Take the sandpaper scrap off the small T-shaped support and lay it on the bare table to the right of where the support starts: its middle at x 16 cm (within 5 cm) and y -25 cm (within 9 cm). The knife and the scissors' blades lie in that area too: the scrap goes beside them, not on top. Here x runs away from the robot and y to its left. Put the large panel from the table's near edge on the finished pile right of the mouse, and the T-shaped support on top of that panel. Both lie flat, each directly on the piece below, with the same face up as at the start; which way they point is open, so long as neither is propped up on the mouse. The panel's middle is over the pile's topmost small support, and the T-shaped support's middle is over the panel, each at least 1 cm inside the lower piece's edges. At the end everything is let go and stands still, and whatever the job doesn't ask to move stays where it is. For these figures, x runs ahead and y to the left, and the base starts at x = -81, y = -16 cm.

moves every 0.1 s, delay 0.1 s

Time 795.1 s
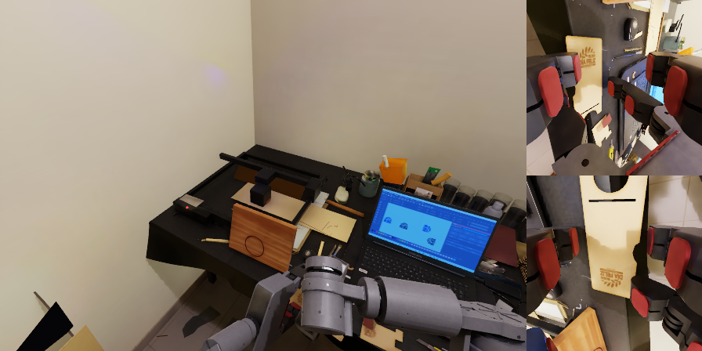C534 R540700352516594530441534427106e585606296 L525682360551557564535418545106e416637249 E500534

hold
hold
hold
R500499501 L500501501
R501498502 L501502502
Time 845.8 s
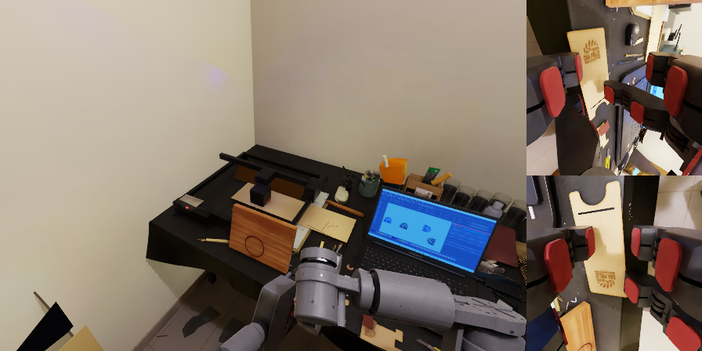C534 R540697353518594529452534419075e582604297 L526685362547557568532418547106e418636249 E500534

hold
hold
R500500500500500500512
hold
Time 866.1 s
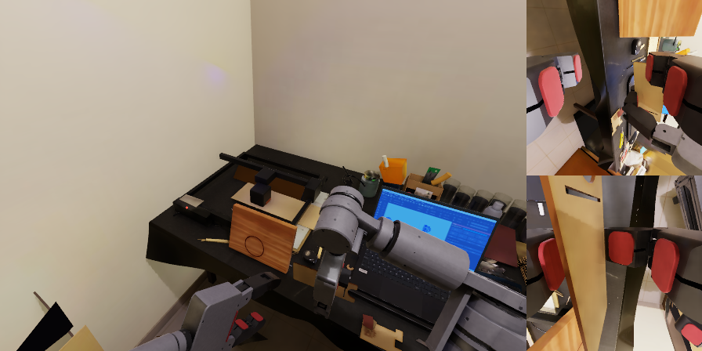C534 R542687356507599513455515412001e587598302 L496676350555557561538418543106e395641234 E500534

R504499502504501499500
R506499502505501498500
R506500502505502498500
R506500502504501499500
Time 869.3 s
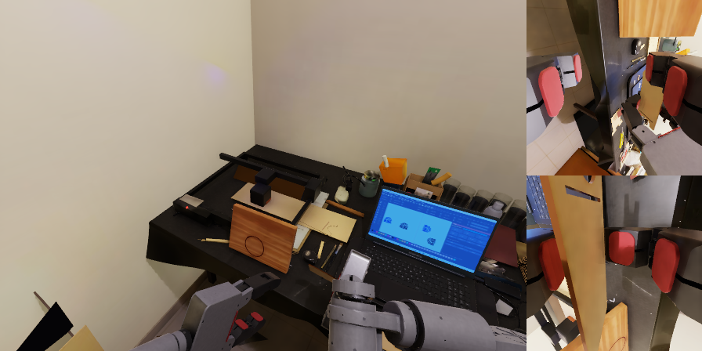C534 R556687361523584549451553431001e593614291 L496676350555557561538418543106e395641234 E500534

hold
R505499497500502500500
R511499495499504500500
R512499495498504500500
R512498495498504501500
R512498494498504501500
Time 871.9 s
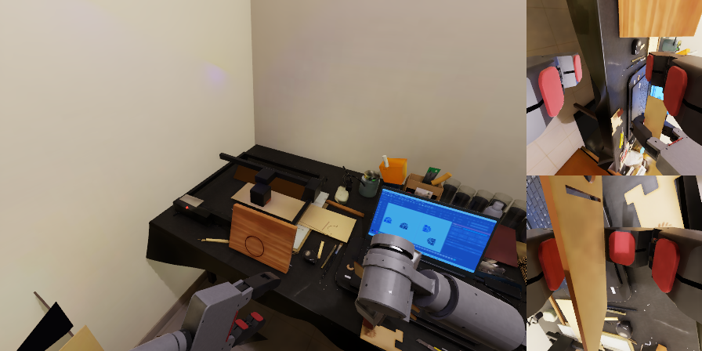C534 R586683348533591527428542445001e602615290 L496676350555557561538418543106e395641234 E500534

R508499497499503500500
R508499497500502501500
R511499496499504501500
R514500495499505501500
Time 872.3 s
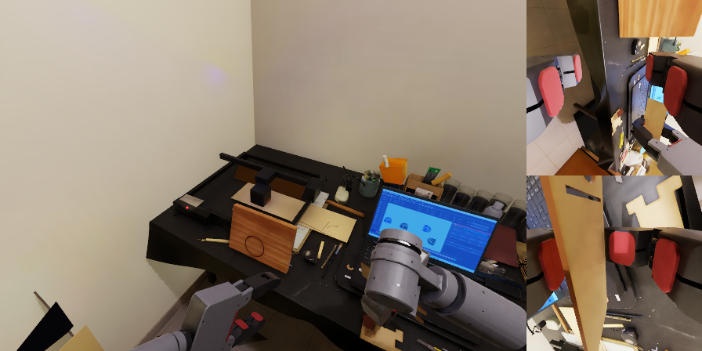C534 R590683347533591524425541448001e604615290 L496676350555557561538418543106e395641234 E500534

R514499496500505501500
R514499495499505501500e512496501
R513500495499504501500e512496502
R513500496499504501500
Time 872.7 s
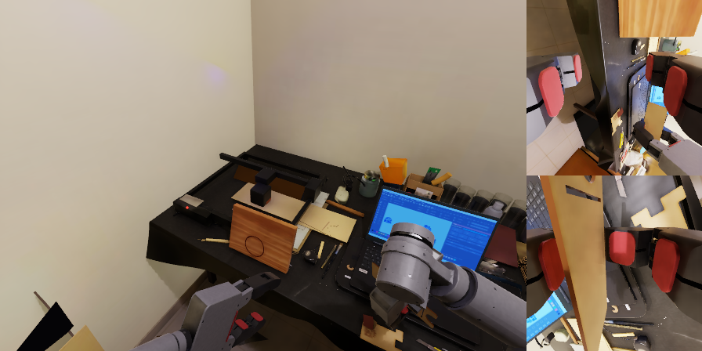C534 R596683345533592520421539453001e607614289 L496676350555557561538418543106e395641234 E500534

R508499498
R508499497500503500500
R511500496500504500500
R513500495500504501500
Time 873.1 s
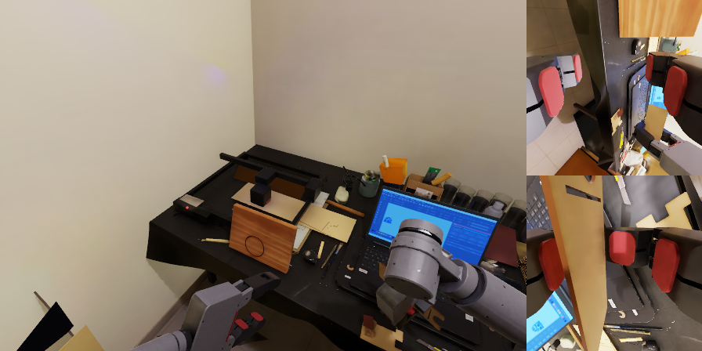C534 R600683343534592518418538457001e611614289 L496676350555557561538418543106e395641234 E500534

R514499495500504501500e513497499
R514499495499505501500e513495501
R513500496499505501507
R513500496500505501500
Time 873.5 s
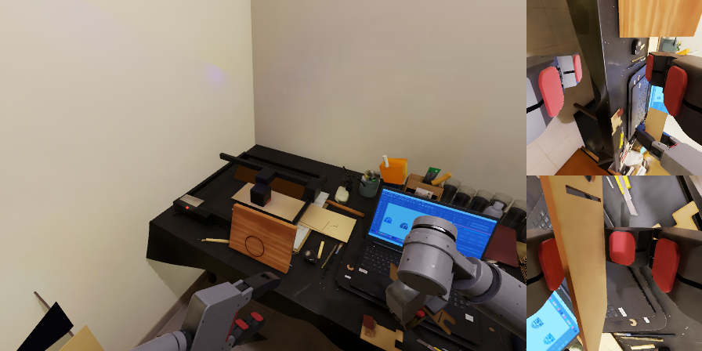C534 R605683341533593516415537462001e615614288 L496676350555557561538418543106e395641234 E500534

R508500497
R508500497499502501500
R512499496499504501500e512495500
R514499495500505501500
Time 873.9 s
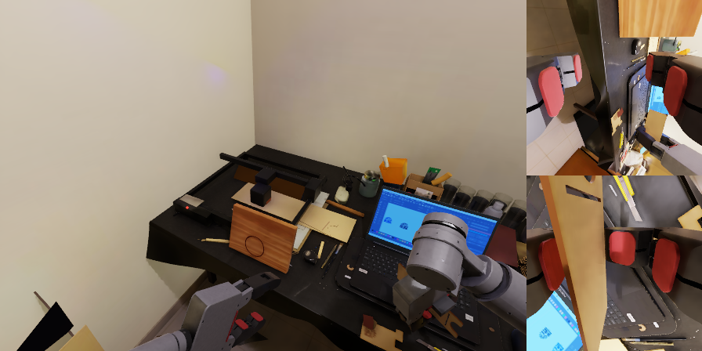C534 R610683340533594513412535467001e618613287 L496676350555557561538418543106e395641234 E500534

R514500496500504501500
R513500496499504501500
R513499496499505501500
R513499495500505501500
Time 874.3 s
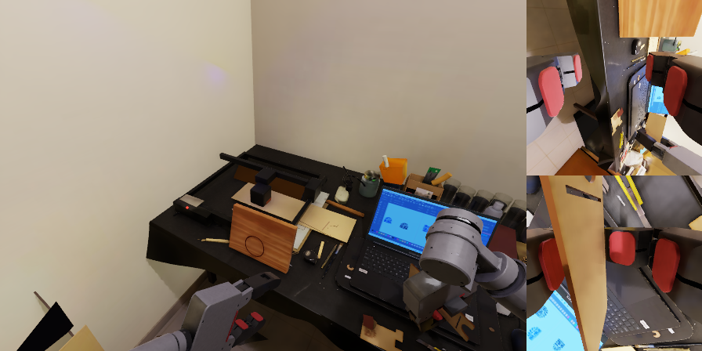C534 R616682338532594511410534473001e623612286 L496676350555557561538418543106e395641234 E500534

R508500497e511494500
R508500497500502500500e512492501
R512499497499504500500
R513499496499505501500
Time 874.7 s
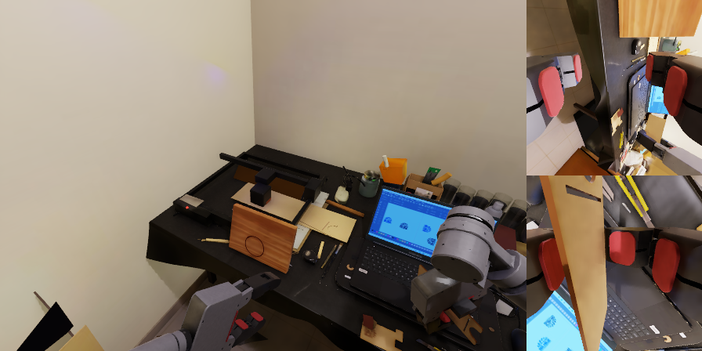C534 R620682336532594508409534477001e627611285 L496676350555557561538418543106e395641234 E500534

R513500496500504501500
R514500496500504501500
R514500495499504501500
R513499495499504501500
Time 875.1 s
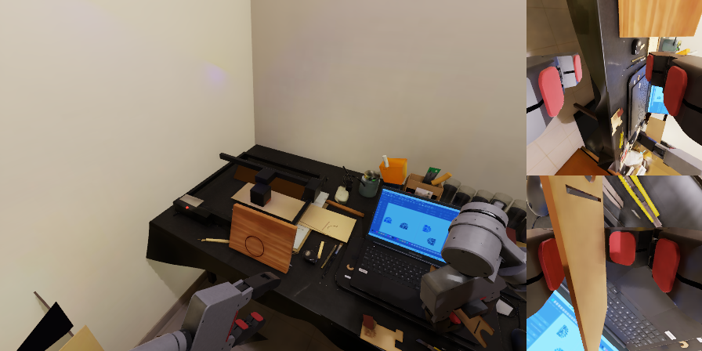C534 R626682335531595506407532483001e631609284 L496676350555557561538418543106e395641234 E500534

R508499498e511492499
R508500498500503500500e512492499
R511500497500503500500
R514500497500503500500
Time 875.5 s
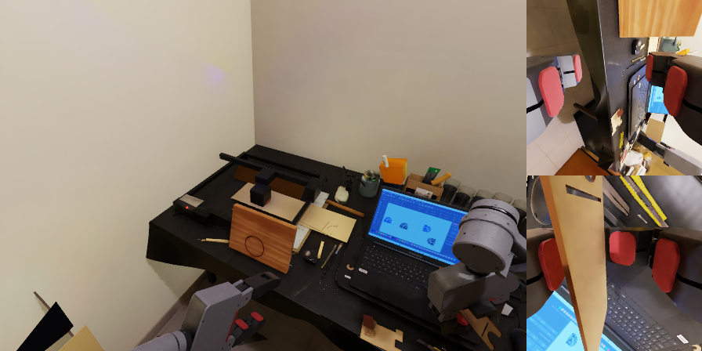C534 R630682333531595504406531487001e635608283 L496676350555557561538418543106e395641234 E500534

R514500497500504500500
R513500497500504500500
R513500497500503501500
R514500497500503501500e512493495
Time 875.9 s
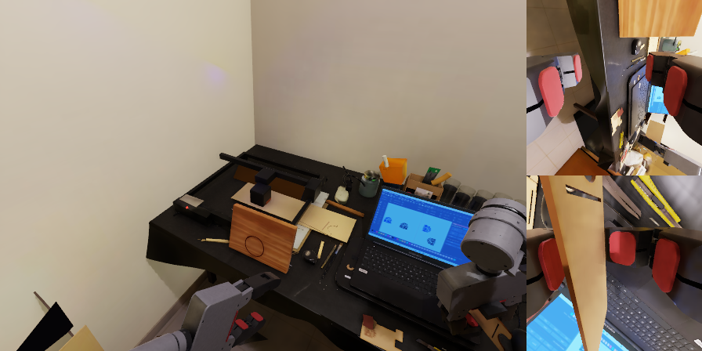C534 R636682332531595503405531492001e638607281 L496676350555557561538418543106e395641234 E500534

R508500498e509493498
R508499499500502500500
R512500498500503500500
R514500498500504500500
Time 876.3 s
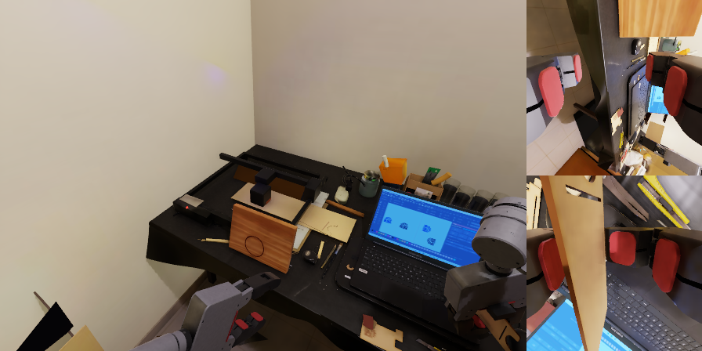C534 R640682331530595501405530495001e642605279 L496676350555557561538418543106e395641234 E500534

R514499497500503499500
R514500498500503499500
R514500498500503500500
R514500497500503500500
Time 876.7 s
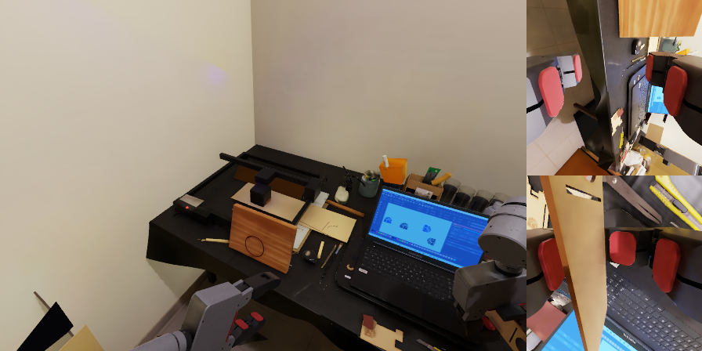C534 R646682330531595500405531500001e644604278 L496676350555557561538418543106e395641234 E500534

R508500498
R508500499500502500500
R512500498500503500500
R514500497500503500500
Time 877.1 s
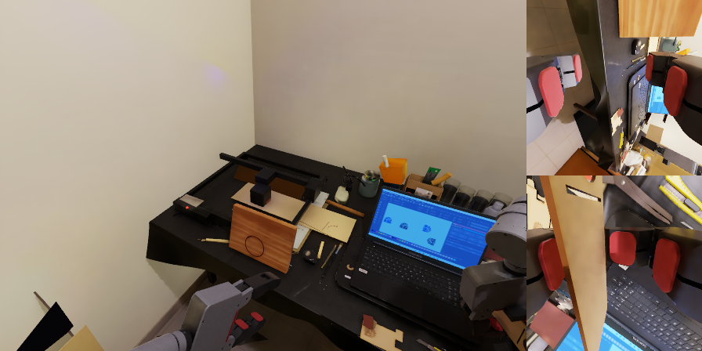C534 R651682329531595498405531504001e646603276 L496676350555557561538418543106e395641234 E500534

R513500498500503500500
R513500498500503500500
R514499498500503500500
R514499498500503500500
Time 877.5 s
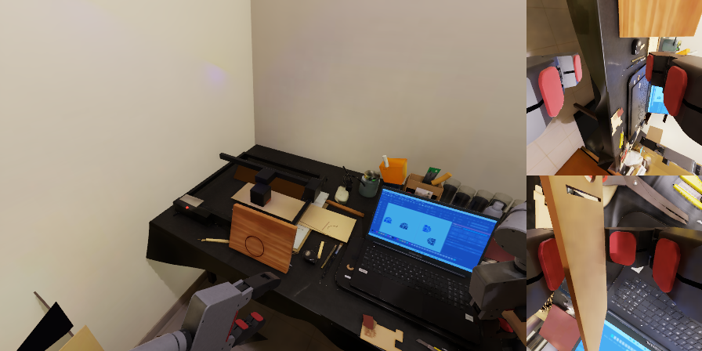C534 R657682328531595497405531508001e648602274 L496676350555557561538418543106e395641234 E500534

R508500498
R508500498500502500500
R512500498500503500500
R514500498500503500500
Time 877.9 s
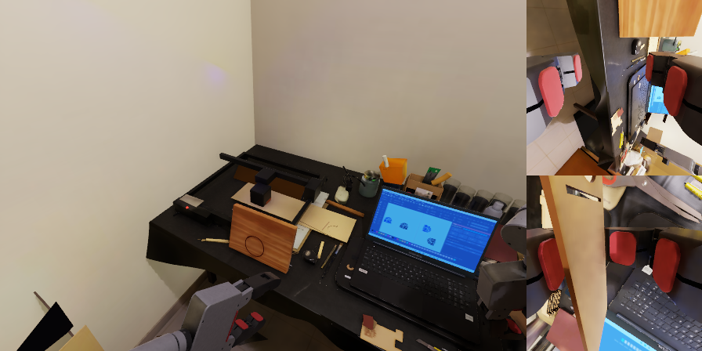C534 R661682327531595496406531511001e650601273 L496676350555557561538418543106e395641234 E500534

R513500498500503500500
R513500498500503500500
R514500498500503500500
R514500497500503500500
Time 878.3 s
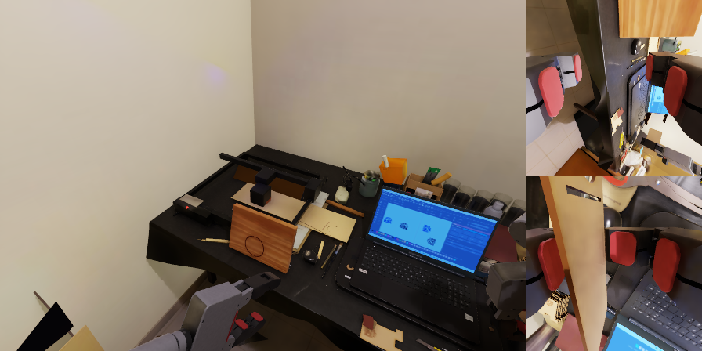C534 R667683326531595494406532515001e652600271 L496676350555557561538418543106e395641234 E500534

R508499498
R508500499500502500500
R512500498500503500500
R513500498500503499500
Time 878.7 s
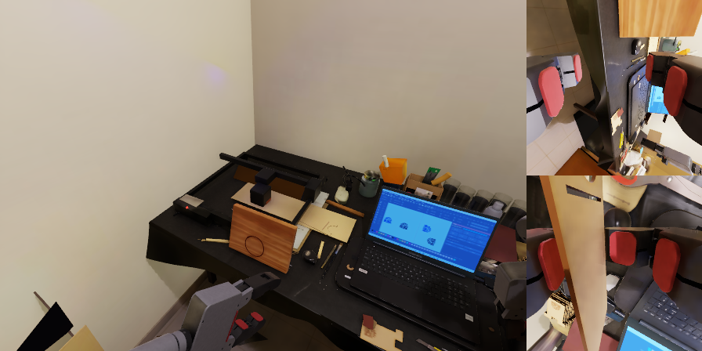C534 R671683325531595493407531519001e653599270 L496676350555557561538418543106e395641234 E500534

R513500498500503499500
R514500498500503500500
R514500498500503500500
R514500498500503500500
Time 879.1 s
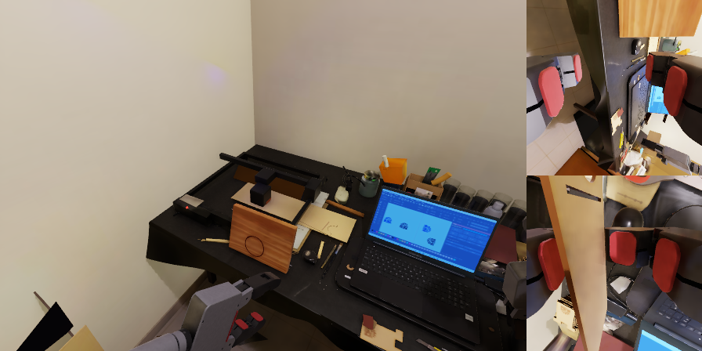C534 R677683324531595491408532523001e654598270 L496676350555557561538418543106e395641234 E500534

R508500499
R508500498500502500500
R512500498
R513500498500502500500
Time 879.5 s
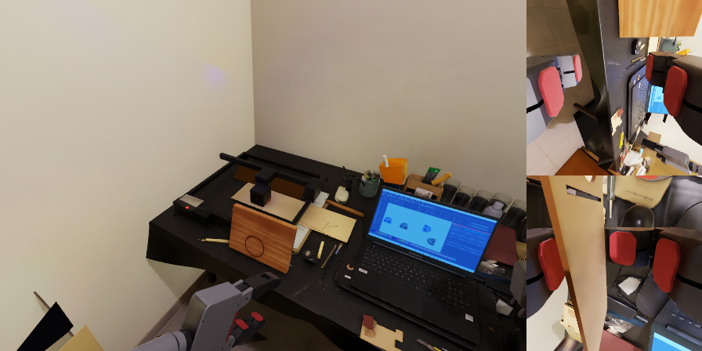C534 R681683323531595490409532526001e655597269 L496676350555557561538418543106e395641234 E500534

R513501498500503500500
R514501498500503500500
R514501498500503499500
R514501498500503499500
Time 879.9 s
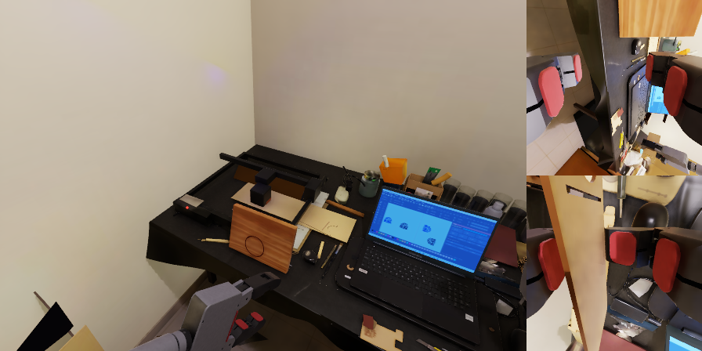C534 R687684322531595489410533530001e656596268 L496676350555557561538418543106e395641234 E500534

R508500499
R507500499500501500500
R510501498500502500500
R511501498
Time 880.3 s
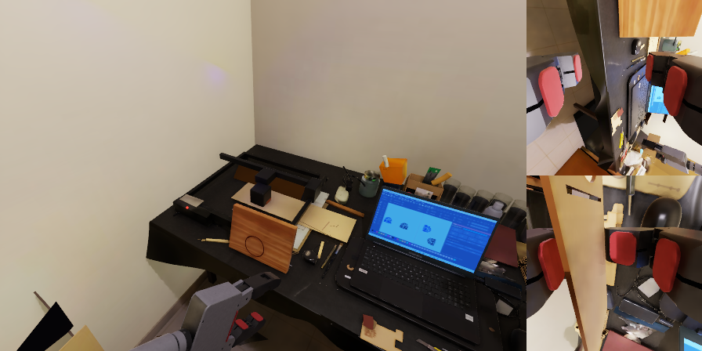C534 R691684321531594488411533532001e657595268 L496676350555557561538418543106e395641234 E500534

R510501498500502500500
R509501499
R508500499500502500500
R507500499e498503502
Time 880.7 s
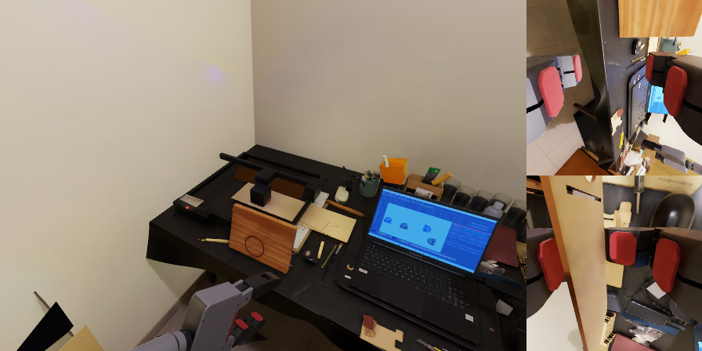C534 R695684320530594487412533535001e657595268 L496676350555557561538418543106e395641234 E500534

R506500499e498503501
R505501499500501500500
R505501499
R505500499
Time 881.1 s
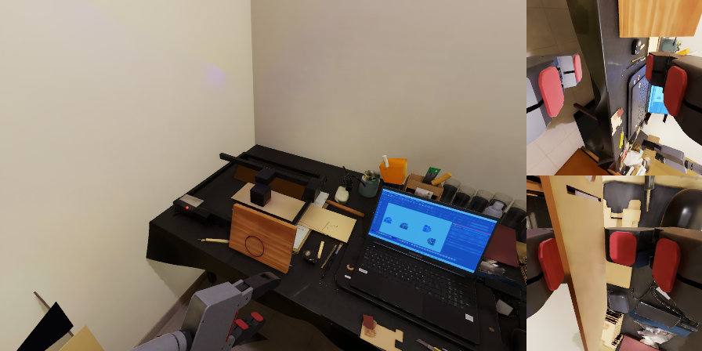C534 R699684320531594487413534536001e657595268 L496676350555557561538418543106e395641234 E500534

R504500500500501500500
R503500500
R503500500
R504500500500501500500
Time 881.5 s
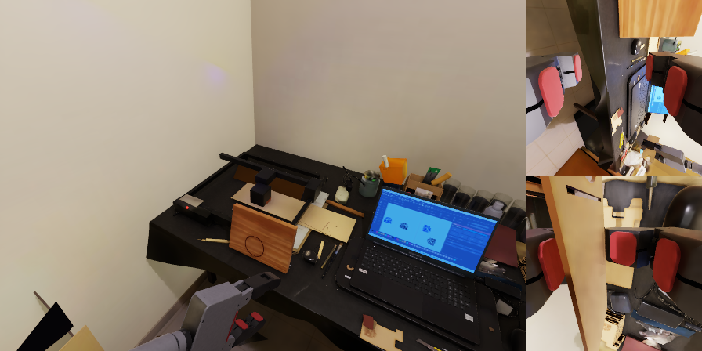C534 R700685320530594487413533537001e657595269 L496676350555557561538418543106e395641234 E500534

R504501499
R504501500
R504500500500501499500
R504500499
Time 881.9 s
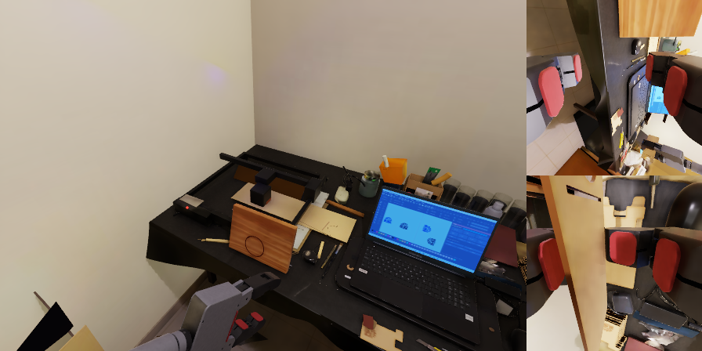C534 R701685319530594486414533538001e657595269 L496676350555557561538418543106e395641234 E500534

R504500499
R504500499
R502500500
hold
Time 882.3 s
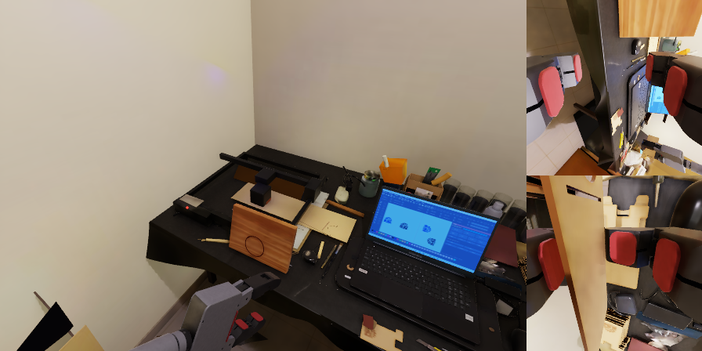C534 R702685319531594486414534539001e657594269 L496676350555557561538418543106e395641234 E500534

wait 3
R503502500500501500500
R506504500
R507505501
R504503501
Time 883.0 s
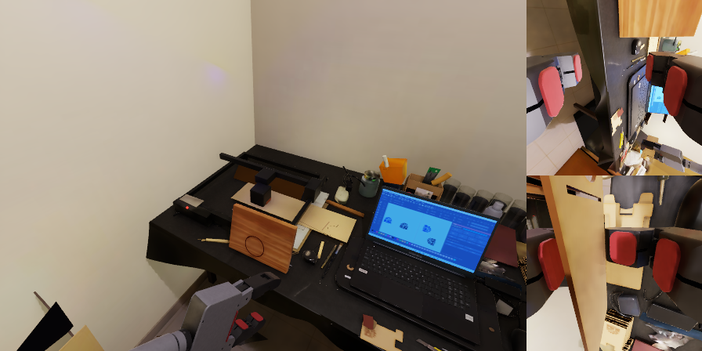C534 R705686319531594486415534540001e657594269 L496676350555557561538418543106e395641234 E500534

R503502500
R504503500500501500500
R504503500
R504503501
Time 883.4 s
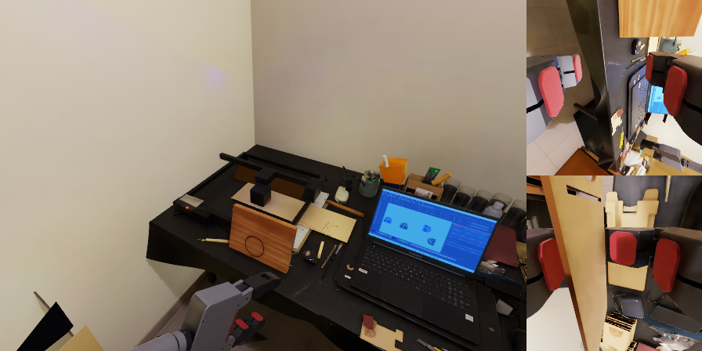C534 R706688319530594485415534540001e657594270 L496676350555557561538418543106e395641234 E500534

R504503500
R503502500
R503502500
R502501500
